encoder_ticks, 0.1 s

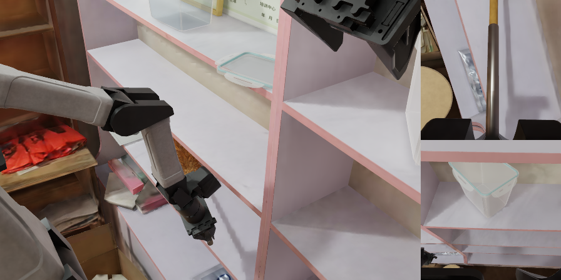R joints 0 72 72 -40 0 1, 341 -224 833, 77 0 -64, -1 -100 -1, 73. L joints 0 209 129 17 -14 -73, 454 223 124, 44 24 -86, 88 -29 37, 11. Camera 15 -466 988, 45 70 -55, 84 -54 0
2050,2862,2865,1595,2049,2057,73,2045,4426,3515,2246,1890,1218,11

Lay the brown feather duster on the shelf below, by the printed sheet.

2050,2862,2865,1595,2049,2057,73,2048,4424,3513,2232,1897,1199,0
